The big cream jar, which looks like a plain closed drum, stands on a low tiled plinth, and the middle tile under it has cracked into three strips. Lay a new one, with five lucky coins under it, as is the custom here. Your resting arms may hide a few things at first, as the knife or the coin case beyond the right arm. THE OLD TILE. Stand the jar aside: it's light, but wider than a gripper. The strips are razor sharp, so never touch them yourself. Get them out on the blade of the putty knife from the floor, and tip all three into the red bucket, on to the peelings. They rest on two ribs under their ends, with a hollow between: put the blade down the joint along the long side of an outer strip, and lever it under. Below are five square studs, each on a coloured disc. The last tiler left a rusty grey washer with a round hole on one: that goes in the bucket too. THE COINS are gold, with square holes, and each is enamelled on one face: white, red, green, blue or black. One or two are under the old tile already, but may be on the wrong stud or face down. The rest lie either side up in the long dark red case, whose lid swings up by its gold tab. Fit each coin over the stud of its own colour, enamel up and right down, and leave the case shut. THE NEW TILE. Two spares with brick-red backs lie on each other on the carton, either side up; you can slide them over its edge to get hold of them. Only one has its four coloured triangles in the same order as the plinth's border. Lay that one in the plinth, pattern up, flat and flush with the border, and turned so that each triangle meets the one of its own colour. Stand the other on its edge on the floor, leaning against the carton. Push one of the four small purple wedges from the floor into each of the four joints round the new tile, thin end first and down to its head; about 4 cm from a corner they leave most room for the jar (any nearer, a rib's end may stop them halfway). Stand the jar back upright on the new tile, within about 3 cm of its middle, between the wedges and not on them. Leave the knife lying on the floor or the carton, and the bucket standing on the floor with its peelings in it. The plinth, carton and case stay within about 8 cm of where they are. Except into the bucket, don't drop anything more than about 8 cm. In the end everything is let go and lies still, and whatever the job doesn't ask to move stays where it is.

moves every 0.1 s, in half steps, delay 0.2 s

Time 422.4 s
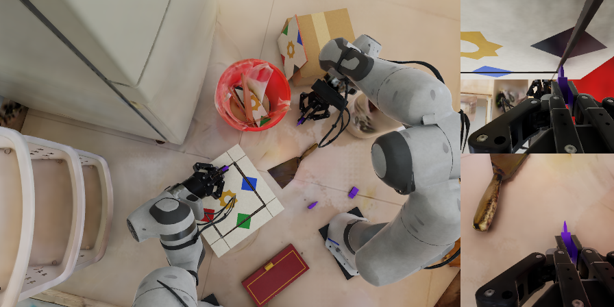C582 R580766314456571445422500562010e603632268 L509741268568554549442500581011e484613167

L499508502
L497504503
hold
hold
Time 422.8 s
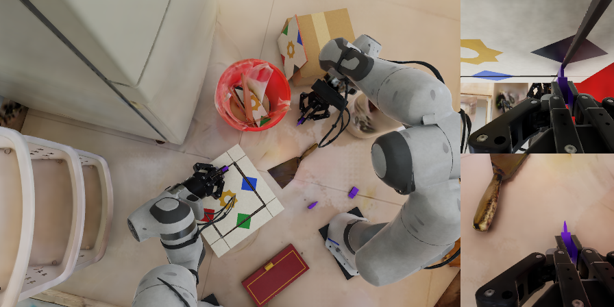C582 R580766314456571445422500562010e603632268 L509742268568554549442500581011e484614168

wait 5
L500510500
L500518500
L500516500
L499508502
L499504502
